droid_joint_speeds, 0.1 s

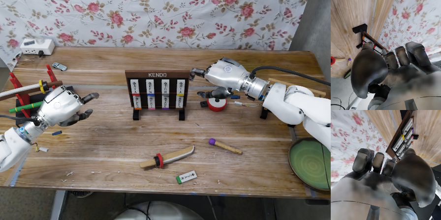R joints -41 -64 -19 -102 -36 33 -3, 559 -134 257, 20 66 -72, -66 -45 -60, 39, tips 29 -135 247, 28 -185 247, 29 -143 144, 51 -138 138, 63 -148 117. L joints 65 75 18 -106 57 -6 36, 529 212 204, 67 -31 -67, 53 -43 73, 39, tips -45 146 230, -45 196 230, -14 157 133, 6 160 130, 24 168 117. Camera 32 -28 877, 57 0 -82, -1 -100 0

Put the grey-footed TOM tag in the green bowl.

[0.08, -0.11, 0.01, -0.31, -0.59, -0.01, -0.05, 0.61, 0.000, 0.000, 0.000, 0.000, 0.000, 0.000, 0.000, 0.000, 0.000, 0.000, 0.000, 0.000, 0.000, 0.000, 0.000, 0.28, 0.00, -0.46, -0.07, 0.74, -0.10, -0.09, 0.60, 0.000, 0.000, 0.000, 0.000, 0.000, 0.000, 0.000, 0.000, 0.000, 0.000, 0.000, 0.000, 0.000, 0.000, 0.000]
